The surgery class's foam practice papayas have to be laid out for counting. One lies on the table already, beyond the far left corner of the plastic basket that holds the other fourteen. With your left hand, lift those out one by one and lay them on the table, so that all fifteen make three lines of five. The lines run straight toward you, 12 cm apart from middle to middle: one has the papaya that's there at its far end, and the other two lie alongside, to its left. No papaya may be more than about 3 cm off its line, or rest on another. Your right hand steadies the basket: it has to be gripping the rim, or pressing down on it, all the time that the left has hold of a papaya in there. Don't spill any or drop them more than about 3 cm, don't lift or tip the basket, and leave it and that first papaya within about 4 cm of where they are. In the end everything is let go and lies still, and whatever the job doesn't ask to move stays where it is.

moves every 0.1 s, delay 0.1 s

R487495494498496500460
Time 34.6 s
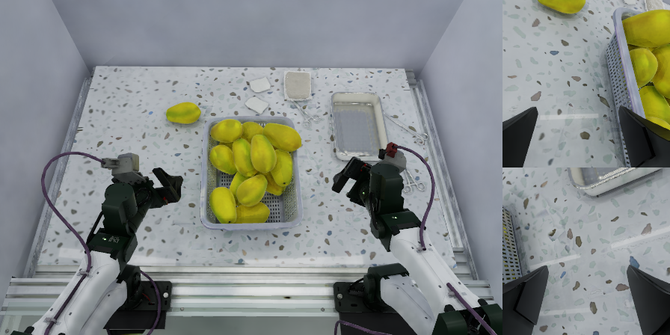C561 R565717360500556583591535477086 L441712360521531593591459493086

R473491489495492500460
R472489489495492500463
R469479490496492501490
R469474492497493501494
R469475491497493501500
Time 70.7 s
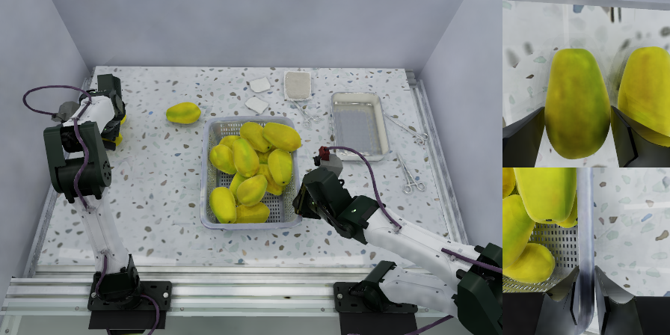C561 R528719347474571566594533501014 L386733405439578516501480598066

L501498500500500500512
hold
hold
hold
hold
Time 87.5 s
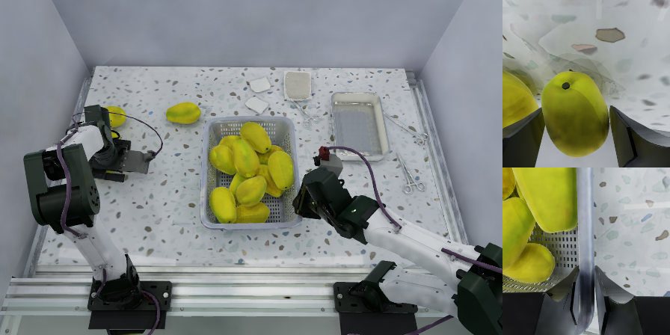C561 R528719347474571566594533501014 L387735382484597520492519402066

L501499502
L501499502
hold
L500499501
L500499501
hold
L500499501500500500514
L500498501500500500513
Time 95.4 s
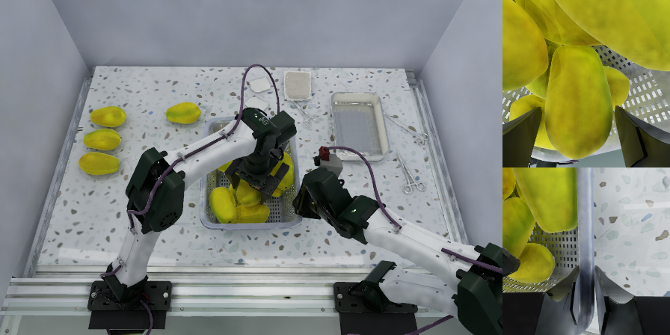C561 R528719347474571566594533501014 L497719352503600503585499447077

L502506503503500497500
L501507502502500497500
L502507502502500497500
L502505503502500497500
L502503502502500498500
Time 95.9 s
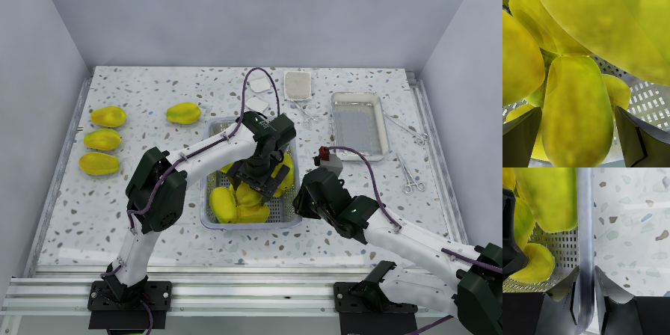C561 R528719347474571566594533501014 L498722352504600504585499447077

L501501502502500498500
hold
hold
L500501501502500498460
L500500501502500498460
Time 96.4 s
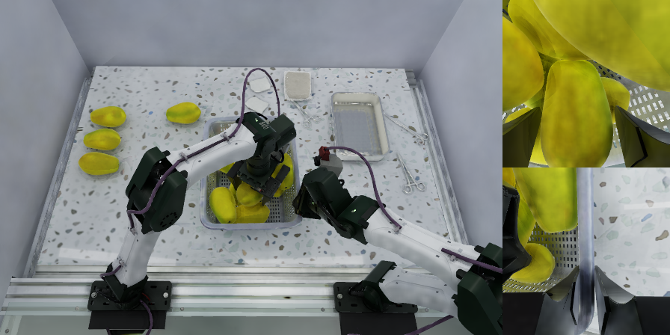C561 R528719347474571566594533501014 L498723353504600505585499447068

L501499501501500498469
L501496502501500498473
L501496502501500498473
L502496501501500498473
L501481501
L500465501
L491450501501492500490
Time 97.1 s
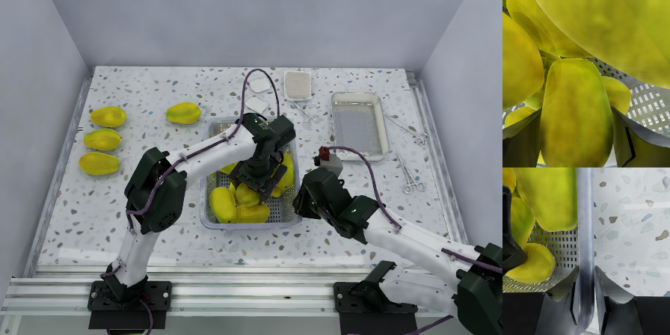C561 R528719347474571566594533501014 L498722352504600505585499447063

L482439501501485502490
L466446497499478505490
L452453496499474507490
L453465498499478507490
L450472500501477507490
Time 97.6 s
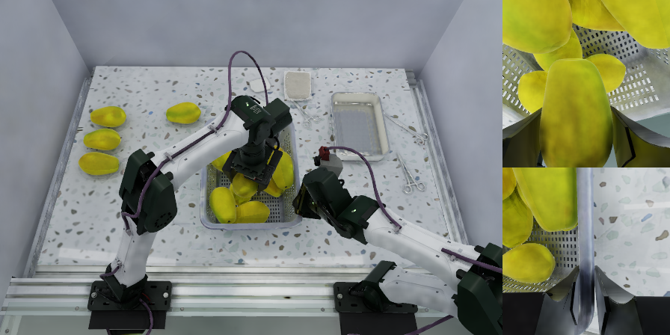C561 R528719347474571566594533501014 L492707353503600505593500464063

L448480499501477507490
L454487497500481507490
L451487499501479507490
L450487501502478507490
L456489499502481507490
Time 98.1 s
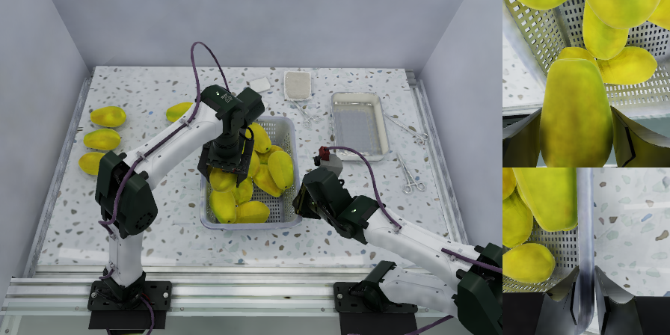C561 R528719347474571566594533501014 L478703353496600505599505487063

L452488500503480507490
L450488501504479507490
L455490499503482507490
L452489501504480507490
L450490501504479508490
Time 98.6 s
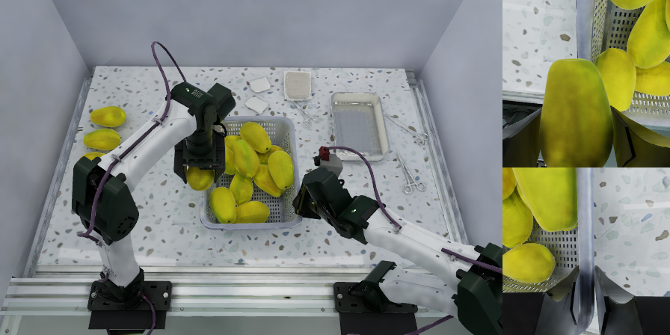C561 R528719347474571566594533501014 L464701354490599506599509511063

L456492498503481507490
L452493499503480508490
L450494499504479508490
L456495498503482507490
L452498499504480508490
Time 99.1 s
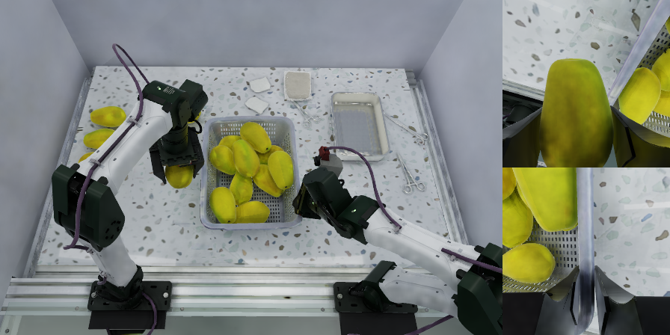C561 R528719347474571566594533501014 L449701355483598505593514535063

L452499500506480508490
L458500500505483507490
L455502502507481508490
L454504504508480508490
L460505503507483507490
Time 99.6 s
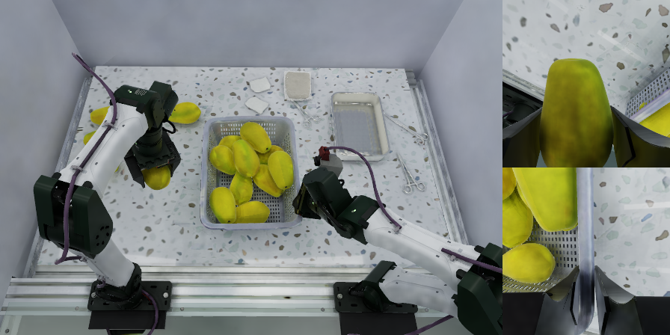C561 R528719347474571566594533501014 L435703354477597505582517555063

L457507504508481508490
L456508506510480508490
L461507505509483508490
L457508505509481508490
L455509506510480509490
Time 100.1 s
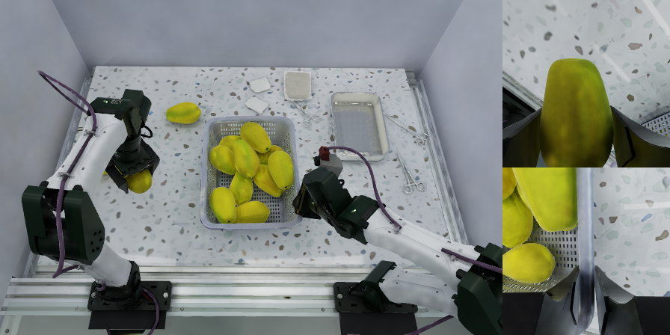C561 R528719347474571566594533501014 L422708355471596505567516573063

L460508505509483508490
L456509505510481508490
L455508506511481509490
L460506506510483508490
L456508505510482509490
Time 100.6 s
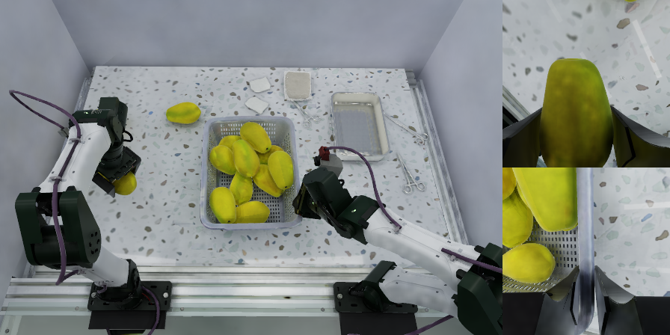C561 R528719347474571566594533501014 L409714355465594505547513587063

L455508507511481509490
L460507505510483509490
L457509505511482509490
L456511507512481510490
L460510506511483509490
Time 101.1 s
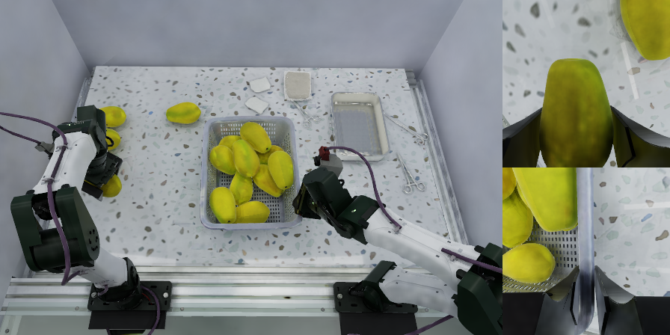C561 R528719347474571566594533501014 L398720356460591506529506596063

L460514506512482510490
L463516508512483510490
L466518507511483509490
L470518508509485508490
L475517509507488508490
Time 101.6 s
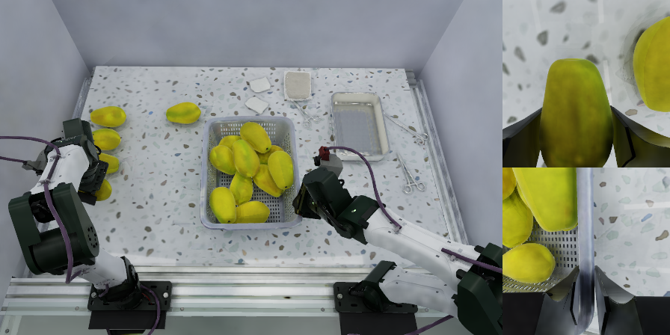C561 R528719347474571566594533501014 L388727357454588509510495599063

L480518507505491507490
L483515504503492506490
L484510502502493506490
L484508502501494505490
L486509500500496505490
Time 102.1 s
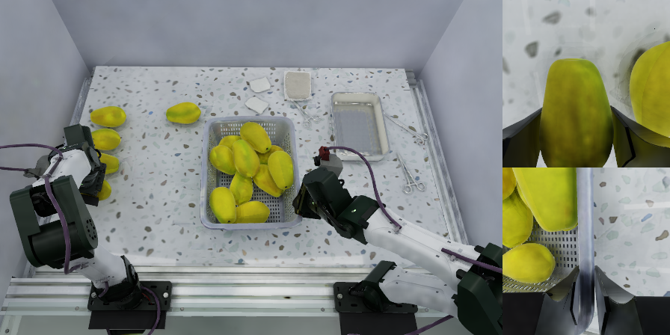C561 R528719347474571566594533501014 L386733360452587511505490599063

L487510498499496505490
L488511497499497504490
L488510498499497504490
L488507498499497504490
L488504498498497504490
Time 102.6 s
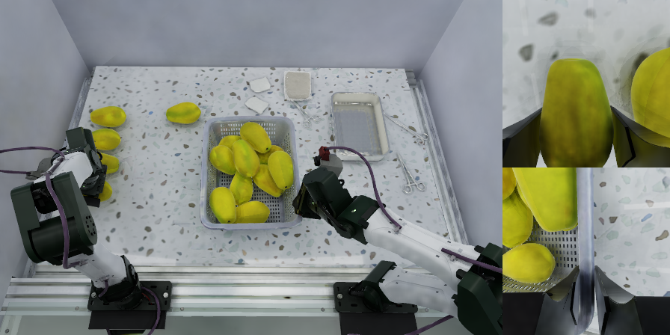C561 R528719347474571566594533501014 L386736360451587511504489599063

L488502497498497504490
L489501496498497504490
L489501496498497504490
L489501497498497504490
L490501497498497504490
